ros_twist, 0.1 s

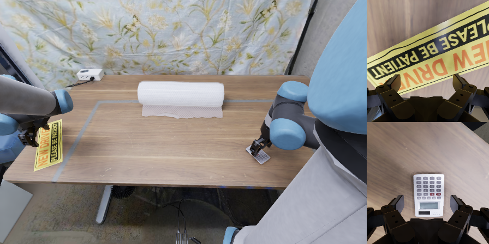R 432 -291 40, 0 0 -100, -54 84 0, 75. L 495 647 36, 2 20 -98, -100 -4 -3, 85. Camera 44 6 627, 67 2 -74, 2 -100 -2

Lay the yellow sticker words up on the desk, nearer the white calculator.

right_twist: {linear: {x: -0.001, y: 0.002, z: -0.030}, angular: {x: 0.00, y: 0.00, z: 0.00}}
right_gripper: {position: 0.075}
left_twist: {linear: {x: -0.004, y: 0.003, z: -0.036}, angular: {x: 0.00, y: 0.00, z: 0.00}}
left_gripper: {position: 0.085}
